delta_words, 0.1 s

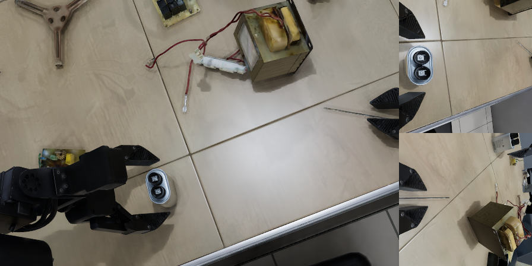R 144 880 228, -80 58 18, 22 0 97, 22. L -197 858 116, 56 82 12, 21 0 -98, 80. Camera 901, -15 96 23, 99 16 0

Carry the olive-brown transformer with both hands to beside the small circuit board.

R left 2 up 23 away 3 tipaway 0 open 4 L right 2 up 30 away 1 tipaway 0 open 3
